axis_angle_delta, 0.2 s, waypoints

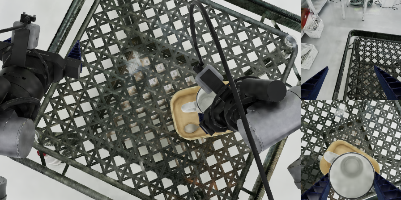R 356 -139 103, 26 33 -91, 77 -64 -1, 76. L 442 211 207, 81 -14 -57, -16 -99 2, 103. Camera 166 -16 1118, 18 2 -98, 9 -100 0

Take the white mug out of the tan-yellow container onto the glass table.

right position: 0.1 1.9 2.7; rotation: 0.13 -0.31 0.94 3.2; gripper: 6.0
